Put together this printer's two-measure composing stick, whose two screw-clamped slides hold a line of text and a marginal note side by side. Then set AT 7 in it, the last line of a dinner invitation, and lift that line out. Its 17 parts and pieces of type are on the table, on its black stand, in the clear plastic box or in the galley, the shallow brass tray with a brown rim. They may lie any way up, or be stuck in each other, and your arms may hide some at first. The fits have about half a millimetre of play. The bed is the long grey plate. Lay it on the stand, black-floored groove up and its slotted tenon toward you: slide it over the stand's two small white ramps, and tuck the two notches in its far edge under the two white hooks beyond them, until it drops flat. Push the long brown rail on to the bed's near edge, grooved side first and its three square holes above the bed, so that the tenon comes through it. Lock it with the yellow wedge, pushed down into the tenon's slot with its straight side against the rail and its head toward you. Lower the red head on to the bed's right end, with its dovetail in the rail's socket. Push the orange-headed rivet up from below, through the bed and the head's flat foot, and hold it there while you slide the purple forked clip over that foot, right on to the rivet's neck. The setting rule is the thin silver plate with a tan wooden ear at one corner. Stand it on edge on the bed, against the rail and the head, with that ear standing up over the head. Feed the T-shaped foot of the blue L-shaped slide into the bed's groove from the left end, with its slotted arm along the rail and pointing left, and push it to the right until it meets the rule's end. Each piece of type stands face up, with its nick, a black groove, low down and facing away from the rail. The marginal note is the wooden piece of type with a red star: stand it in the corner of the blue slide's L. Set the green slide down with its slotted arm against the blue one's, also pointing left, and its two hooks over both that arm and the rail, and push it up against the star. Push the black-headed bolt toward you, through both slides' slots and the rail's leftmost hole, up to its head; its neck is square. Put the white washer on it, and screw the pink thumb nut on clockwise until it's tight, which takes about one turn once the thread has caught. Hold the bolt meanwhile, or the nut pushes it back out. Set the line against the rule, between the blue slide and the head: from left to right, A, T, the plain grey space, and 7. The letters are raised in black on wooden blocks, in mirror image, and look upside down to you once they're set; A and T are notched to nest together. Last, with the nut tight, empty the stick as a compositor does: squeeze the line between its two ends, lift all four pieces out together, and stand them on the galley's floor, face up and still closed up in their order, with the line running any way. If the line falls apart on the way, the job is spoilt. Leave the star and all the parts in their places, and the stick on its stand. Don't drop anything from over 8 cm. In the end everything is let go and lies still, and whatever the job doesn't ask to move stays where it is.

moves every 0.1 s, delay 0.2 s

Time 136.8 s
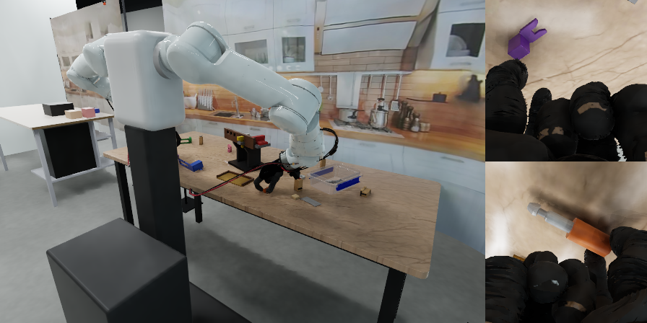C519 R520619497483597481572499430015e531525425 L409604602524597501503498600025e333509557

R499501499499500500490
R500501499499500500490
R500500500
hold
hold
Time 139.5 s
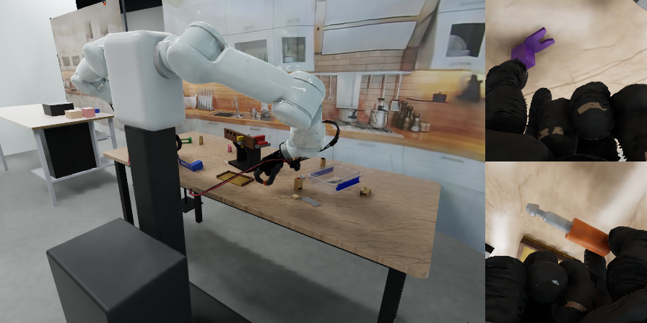C519 R520610497483597480572498430015e532521421 L411611602525597503496498600025e336515557

L501507500
L501506500
L501507500
L502507500
L501504499
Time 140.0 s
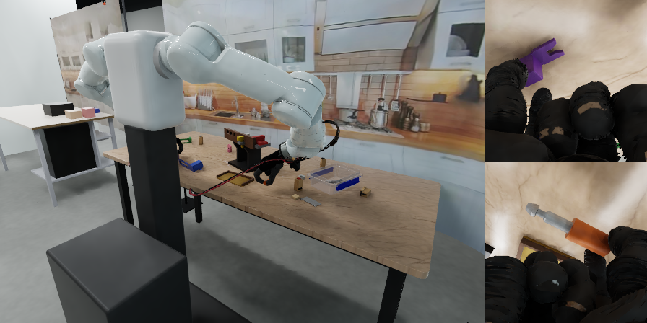C519 R520610497483597480572498430015e532521421 L412615602525597504493497600025e338520557

L501504499
L501506500
L501505500500500500493
L500502499500500500493
hold
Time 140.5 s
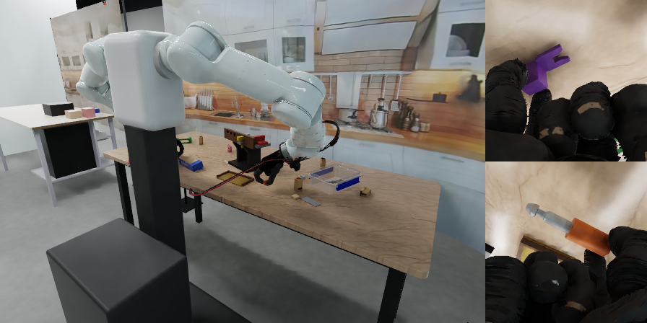C519 R520610497483597480572498430015e532521421 L413618602525597504493498600018e339522557

hold
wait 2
L500500500500500500494
L500500500500500500494
hold
hold
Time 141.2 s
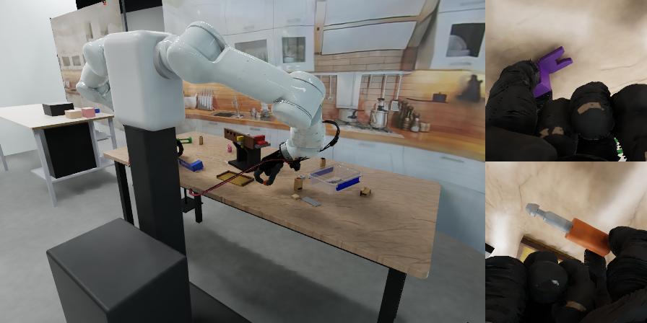C519 R520610497483597480572498430015e532521421 L413618602525597504493497600011e339522557

hold
hold
L500500500500500500492
L500500500500500500492
L500500500500500500493
L500500500500500500493
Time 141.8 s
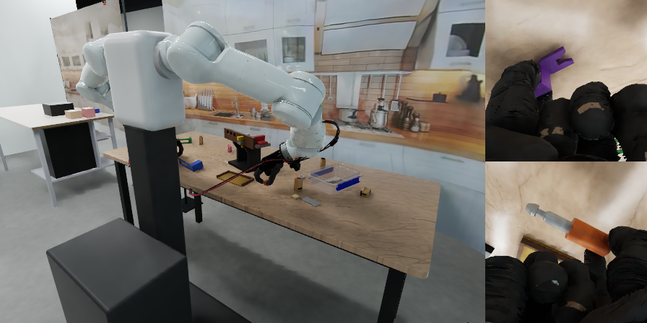C519 R520610497483597480572498430015e532521421 L413618602525597504493497600011e339521557

L500500500500500500493
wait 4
L500491500
L500482500
L500477502
L500477502
L500486502
L500494502
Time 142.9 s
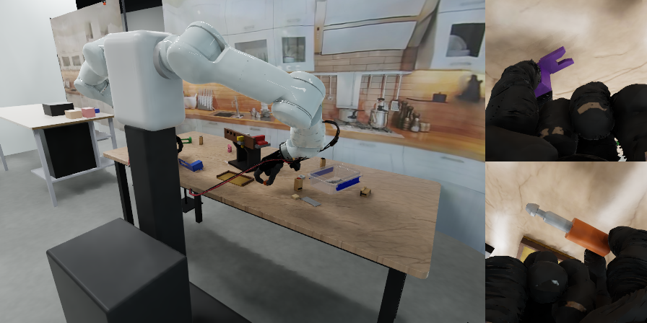C519 R520610497483597480572498430015e532521421 L413610601525597503494498600011e338518557

hold
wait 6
R501499508506499497490 L511491495500503500494
R502499517512498494490 L522483489500506500494
R501500515510498494490 L522483489501505500494
R500500511508498495490 L522483489501505500494
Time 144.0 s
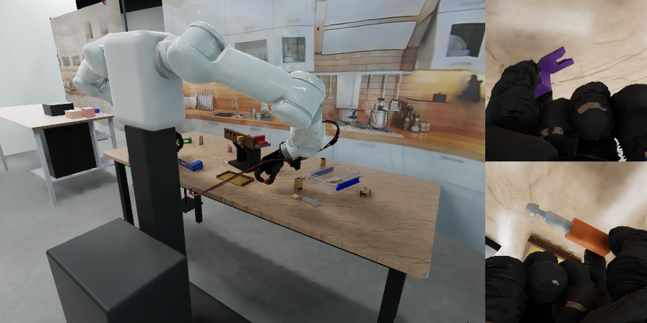C519 R521610501488599491573502431015e532521421 L418605600526596502500498600011e337517557

R500500511510497495490 L524483485500506501494
R500500511511497494490 L527482482499507500494e502519491
R499501506506499496490 L517492485498504499494
R499501506506499497490 L518489489500506499494
R500500509509498495490 L523483488500509500494
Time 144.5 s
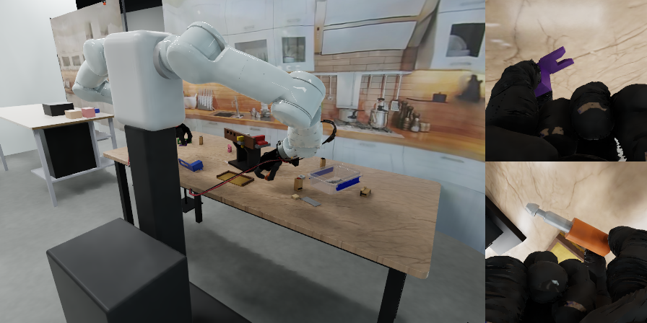C519 R522609506497600505575505434015e532521420 L428597594526597500510498599011e337521555

R499500510510497494490 L529479486500511500494
R498500505506498497490 L519486492500507499494e504506500
R499501505506499497490 L519486491500507499494e504507499
R500500509509498495490 L522484486499510500494
R499500509510498494490 L529479485500512499494
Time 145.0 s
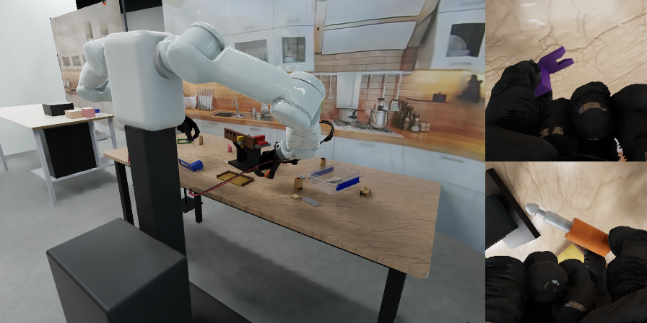C519 R522609511505598520578509438015e531521419 L437589589525597496524498597011e339522557

R499501505506499496490 L519486492500507499494
R499501504506498497490 L519486491500508499494
R500500509509498495490 L523483488500511500494e510510501
R500501509510498494490 L529478486500512499494e513512502
R498501506506498497490 L519487491500507499494
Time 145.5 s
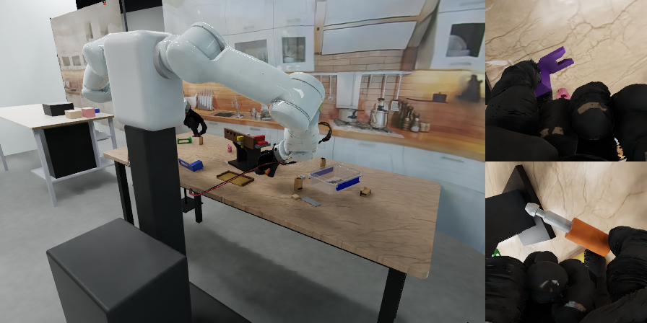C519 R523608516514592537581511442015e531522418 L450580582523597490543499590011e344524559

R498502506506499497490 L519487491501508499494
R499501509510498495490 L525486487500511500494
R498501509510498495490 L530482486500513499494
R499502505505499497490 L519488492500508499494
R499502506506499497490 L519492492500507500494
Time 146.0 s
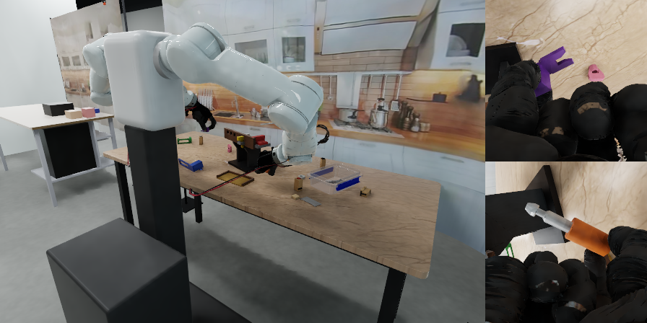C519 R524608520519584550584513447014e530523418 L461573577522597487557498582011e350528561

R500501509510498495490 L526492487500510501494
R499501509510498494490 L533488484500512499494
R498502505506499497490 L521492490500508499494
R498501506506499497490 L520496490500508500494
R499501509509498495490 L527497486500510500494
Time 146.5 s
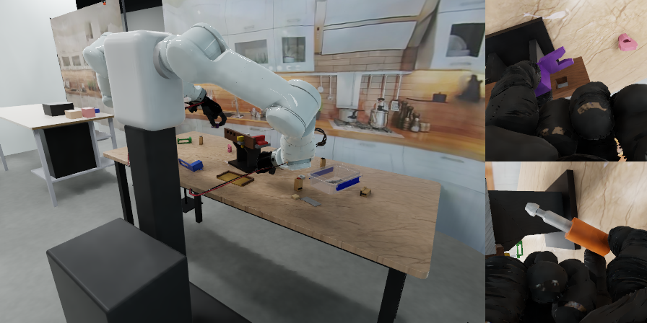C519 R524608524525574563586513451014e529526419 L473568571520597483570498571011e361531564

R499501511510498495490 L533495483499512500494
R499502506506499497490 L521497489499507500494
R499501507506499497490 L522497490500507499494e521508499
R499500510509498495490 L528498486500510500494
R498501512511498494490 L533496483500511500494
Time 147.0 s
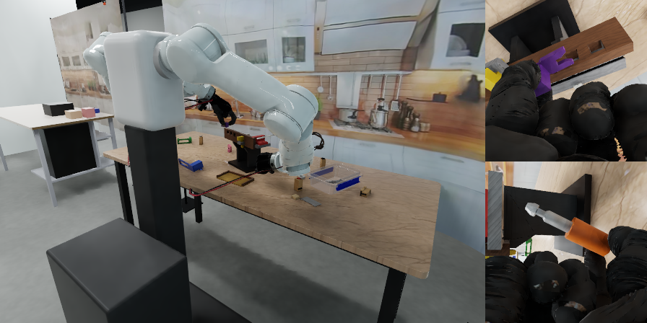C519 R525608527528563573589513455014e528529421 L484567565517597480580499560011e371533565

R499502507506499497490 L521497489500507500494
R498502507506499498490 L521498489500506500494
R499500511510498495490 L528499486500508500494
R498501513510498494490 L534497482500510500494
R499502508506499497490 L521498488500506500494
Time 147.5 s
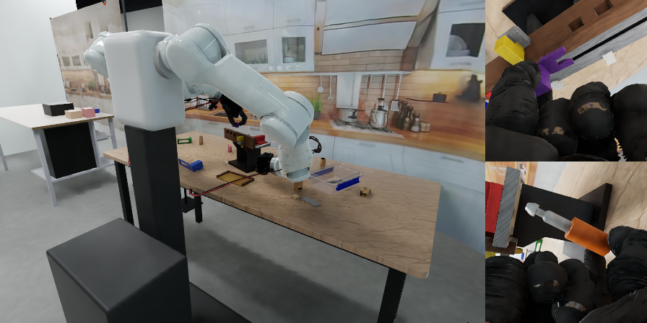C519 R525607532530547583591511461014e526534425 L497566558514597478588499547011e383535565

R498501510506499497490 L521499489500506500494
R497500513508498496490 L525501487500507500494
R496499513509498497490e488517510 L527499486499506500494
R499500511507499497490e488515508 L521499488499505500494
R499502506504501499490 L513500493500503500494
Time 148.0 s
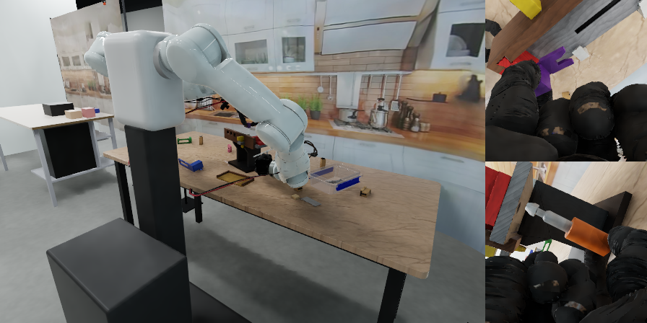C519 R524607538530532590594509466014e523539429 L509565552511596476593499537011e395535564

R495501508 L508505495500502500494
R493500510501500499490 L507508496
R492500510 L505509496500502500494
R494499510502499500490 L504508496
R495499509 L504508497
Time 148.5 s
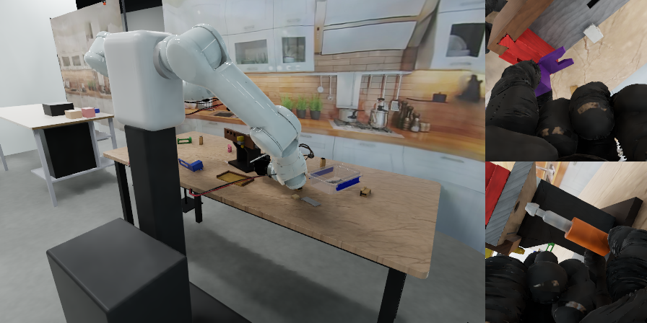C519 R523608542531528591593508465014e520543432 L514566550510596475594498533011e400535563

R495499508 L504507497
R494500507501500499490 L503507497500502501494
R494500507e494506503 L503507497
R495499505 L503504498
R497500502 L501502498
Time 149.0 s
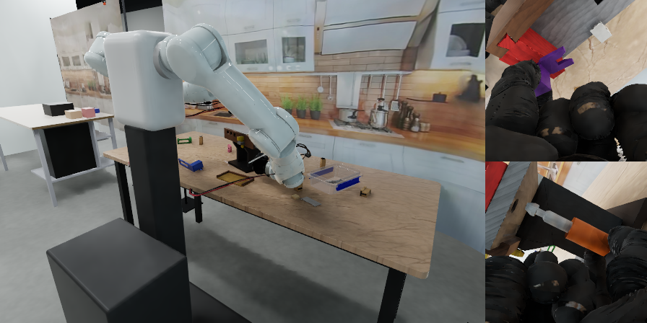C519 R521607545531526591594508466014e519544434 L516570549509596475595499531011e402535562

R497501501
R497501501
R498501500
R498500500
hold
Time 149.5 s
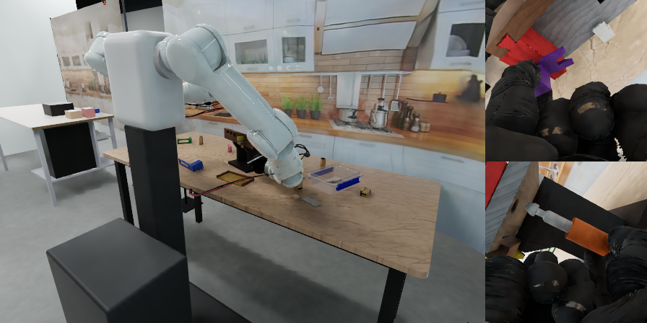C519 R521607546531526592594508466014e519545435 L516570548509596475595499531011e402535562

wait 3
L501503500
L501506500500500501494
L501508499499499503494
L501508499499499503494
L501504500
hold
hold
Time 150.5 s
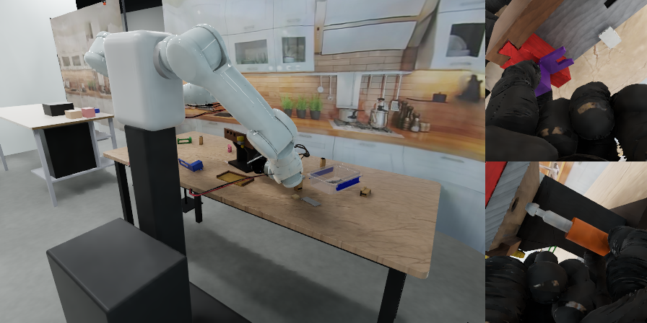C519 R520607546531526592594508466014e518545435 L517573548507596474595502532011e403536561

hold
hold
L500501500
hold
L500502500499501500494
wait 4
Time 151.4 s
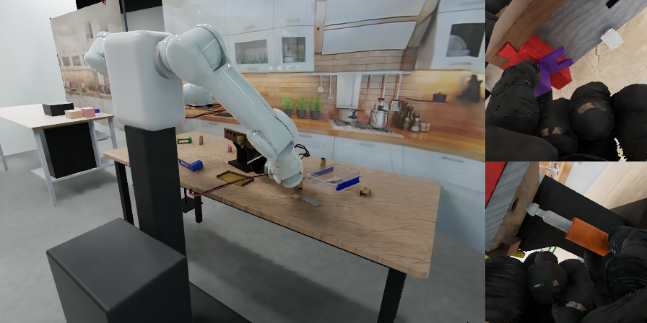C519 R520607546531526592594508466014e519545435 L517573548506596474595502531011e404535561

R499499500500497500490
R498498500500494500490
R500496500500493500490
R500496500500493500490
R501497501500496499490
R501499501
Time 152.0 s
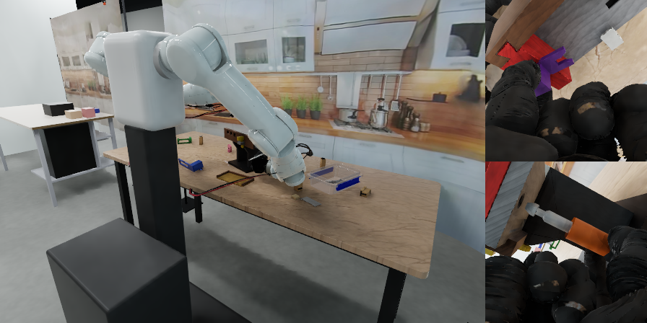C519 R519606545522526594597509475014e519544437 L517573548506596473595502531011e404536561

hold
hold
R501500500
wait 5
R500499500
R500497500
R500496500
R501496500
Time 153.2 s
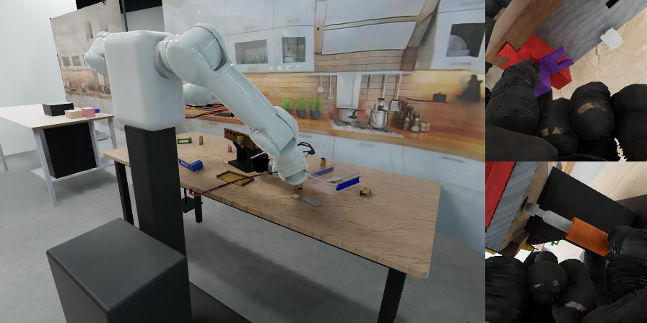C519 R520605545521526594597508476014e520544438 L517573548506596473595502531011e404536561

R501496500
R500496500
R500496501e496503496
R500496501e495504495
R499497501
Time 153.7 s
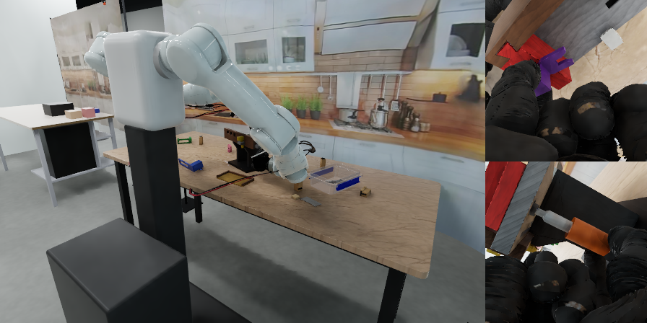C519 R520604545521526594597507477014e520543437 L517573548506596473595502531011e404536561

R499499501
R499499500
hold
R499498500
R499497500
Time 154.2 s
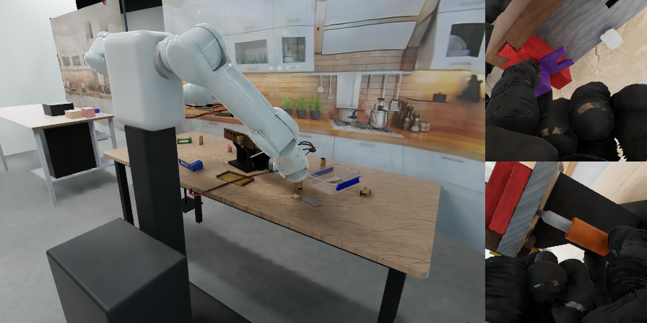C519 R520603545521526594597508476014e520544436 L517573548506596473595502531011e404536561

R499496501
R499496501499500500490
R499496500
R499495500
R499496500
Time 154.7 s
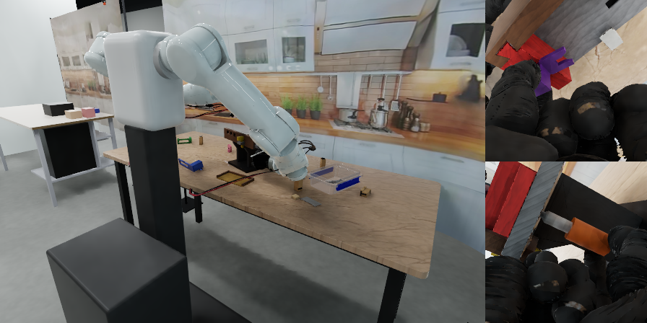C519 R520602546521527594597507476014e520544435 L517573548506596473595502531011e404536561

R499496500e496504497
R499497501e496504498
R499497501
R499498501
R500498501
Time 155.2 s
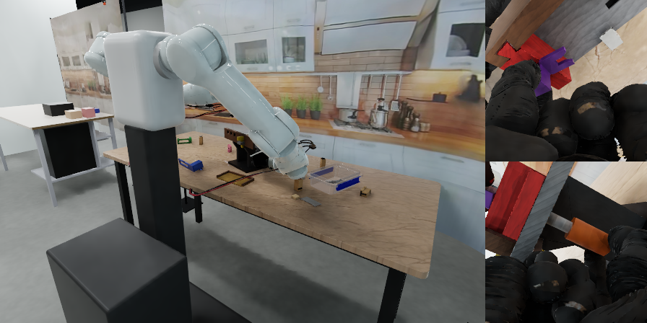C519 R520601545521528594597507476014e520544434 L517573548506596473595502531011e404536561

R500498501
R499498501
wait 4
R500499500
R500497500
R500496500
R500496500499500500491
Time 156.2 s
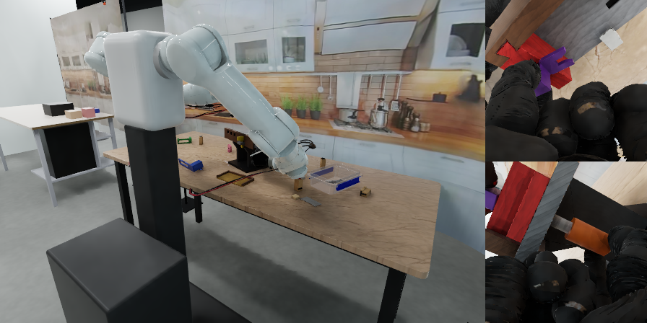C519 R520600546521527594597507476014e520544433 L517573548506596473595502531011e404536561

R500496500
R500495500
R499496500
R499496500499500500491
R499496500
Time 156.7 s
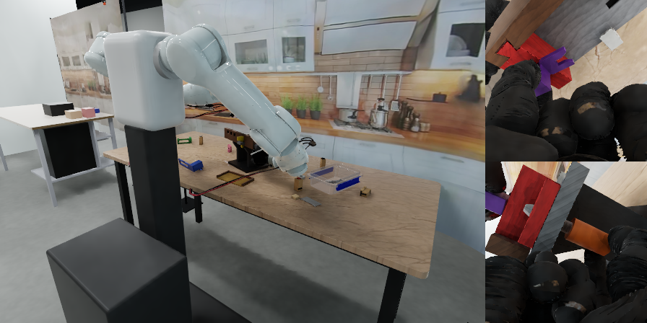C519 R520598546521528594597507476014e520543432 L517573548506596473595502531011e404536561

R499495501e498502497
R499497501e497503498
R499498501
hold
hold
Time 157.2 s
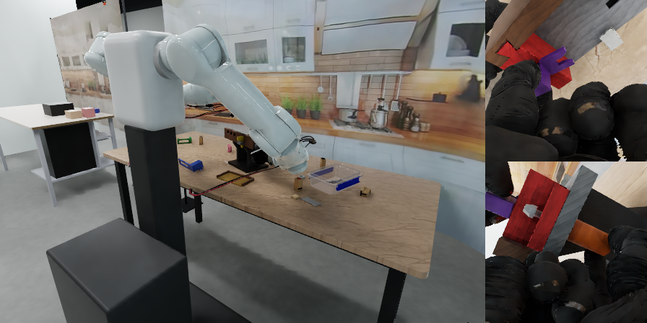C519 R520597546521529593597507476014e520543431 L517573548506596473595502531011e404535561

L500497500500499502494
L499494500500499503494
L506494491
L513496483
L515498477
L515498478
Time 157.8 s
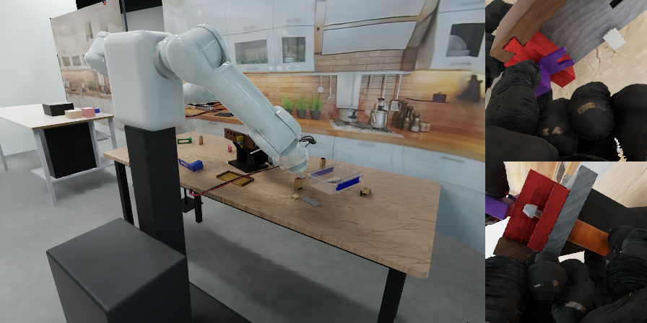C519 R520597546521529593597507476014e520543431 L518573545504596473595505532011e407535560

L515497479
L513497482
L510498487
L506502491
L504505494
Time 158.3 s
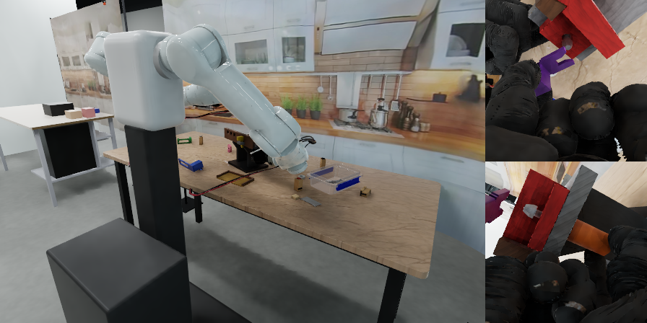C519 R519597546521529593597507476014e520543431 L524573535503596473595505531011e413535556

L502505496
L502504498
L502505500
L501504501
L500504501
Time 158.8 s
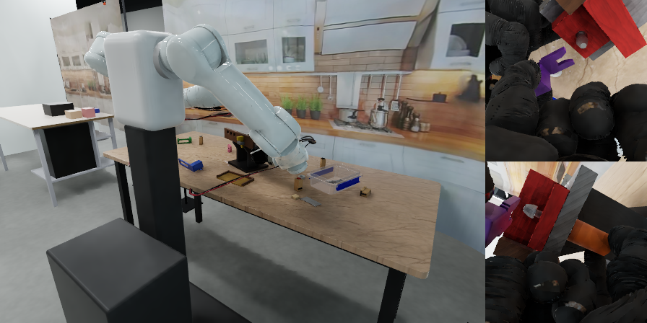C519 R519597546521529593597507476014e520543431 L525576533504596473595505531011e414536554

L501504501
L500504501
hold
hold
hold
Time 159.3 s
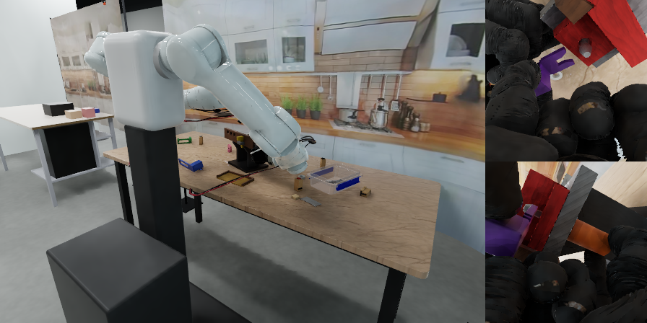C519 R519597546521529593597507476014e520543431 L525578533504596473595505532011e414537554

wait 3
L500500503
L500501504
L499501505
L498502505500501500494
L499501504
L500501502
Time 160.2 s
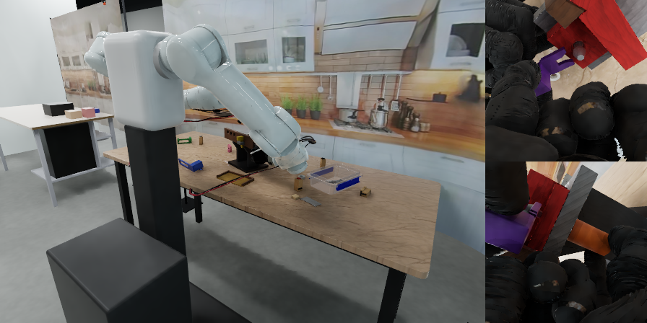C519 R519597546521529593597507476014e520543431 L525579535504596474595504531011e413537554

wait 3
L500500501
L499500502
L499500503
L498500504
L498500504499499500494
L499500504
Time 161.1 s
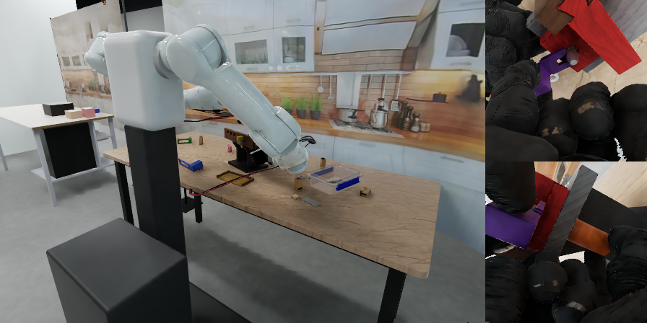C519 R519597546521529593597507476014e520543431 L524579536504596473595505531010e413537555

L499500502
hold
hold
hold
hold
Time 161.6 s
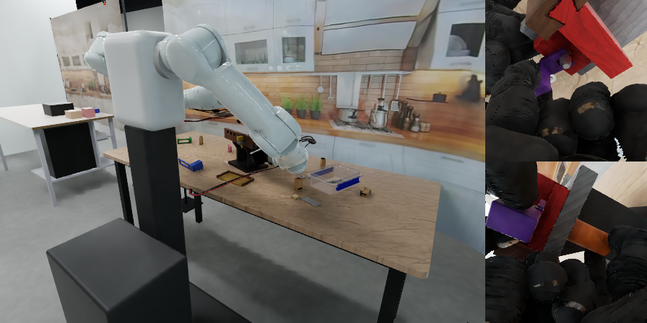C519 R519597546521529593597507476014e520543431 L524579538504596473595505531010e412537555

L499500501
L499500502
L499500503499501500494
L499500503
L499500504
L499500504
L499500503
L499500502
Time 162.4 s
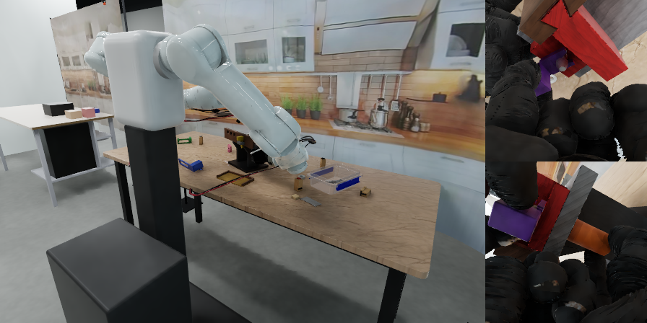C519 R519597546521529593597507476014e520543431 L523579538504596472595505530010e411537556

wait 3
L499500502499500500494
L499500503
L499501503
L500501503
L500501503
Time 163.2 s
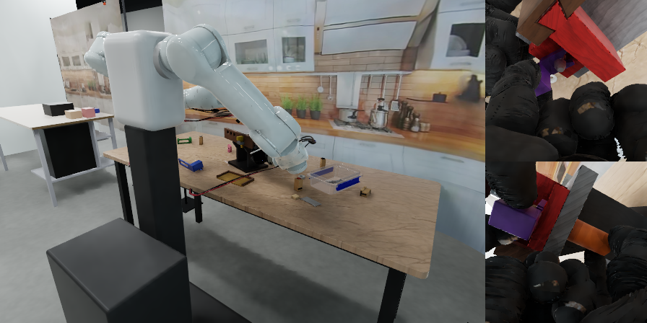C519 R519597546521529593597507476014e520543431 L523579539504596471595505530010e411537556

L500501503
L500501502
L500501502
L500501502
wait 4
R501499500499500500518
R501497500499500500518
R501497500500500500509
hold
R500501496
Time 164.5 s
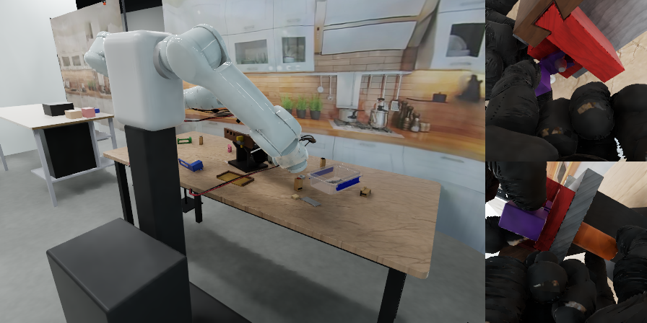C519 R519596546521529593597507476024e520542430 L523579539504596471595505530010e411537556

R499502493
R497503485
R496504480
R497505484
R497505487
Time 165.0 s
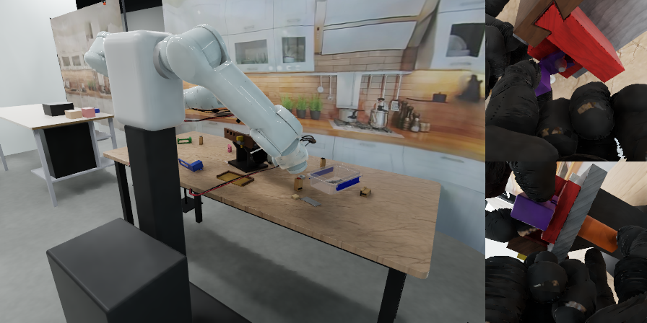C519 R518595542521529594597507476024e521541428 L523579539504596471595505530010e411537556

R497503487
R497504486
R498504488
R498504490
R498503491
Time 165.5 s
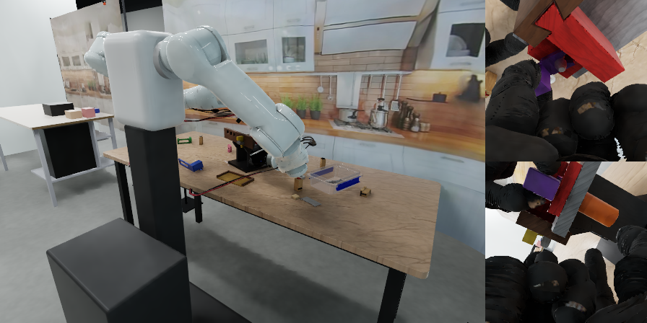C519 R517596536521529593597507476024e520540423 L523579539504596471595505530010e411537556

R498503491e495501492
R498503490e495502492
R498503493
R498503496
R500502498
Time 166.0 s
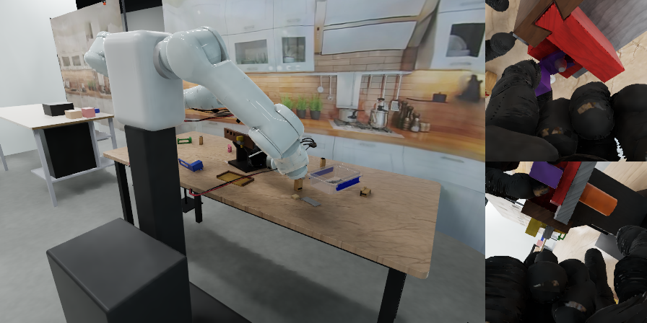C519 R516597533521529593597507476024e519540420 L523579539504596471595505530010e411537556

R500502498
R500502498
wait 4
L499500502500500500517
L498501504500500500517
L499501503500500500509
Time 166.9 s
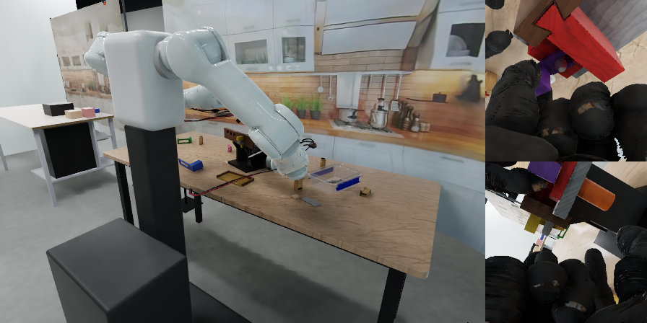C519 R516597532521529593597507476024e519540419 L523579540504596471595506530015e411537556

hold
L501496500
L501492501
L501483503
L502476504
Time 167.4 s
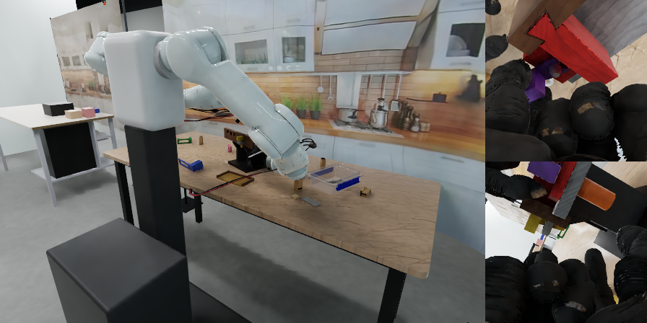C519 R516597532521529593597507476024e519540419 L522578541503596471595506531021e411536557

L502467507
L502461508
L502473506
L502489502
hold
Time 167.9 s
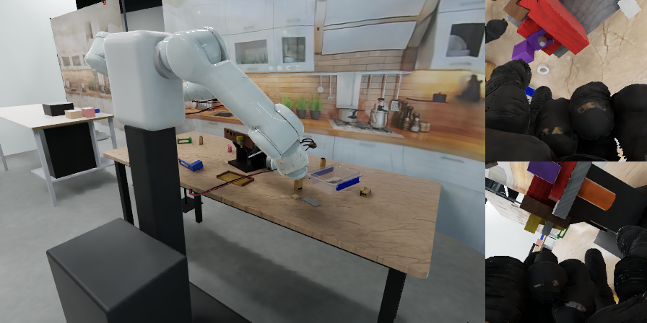C519 R516597532521529593597507476024e520539419 L522565544504596471595506531021e411532559

L501499498
L501499498
L501499499
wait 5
R508502488494503504500
R517505477488507507500
R519506472486508508500
R516504474485507509500
R514504476485507509508
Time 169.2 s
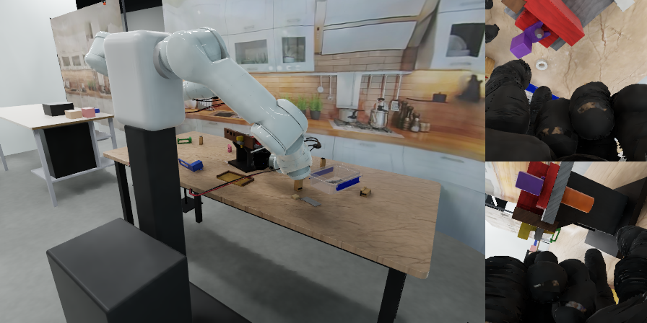C519 R522599525525544586593512466024e521534414 L522565544504596471595505530021e412532560

R514503478486508509508
R513503479485507509500
R513503480485507509500
R514502481486508508500
R513502481486508508500
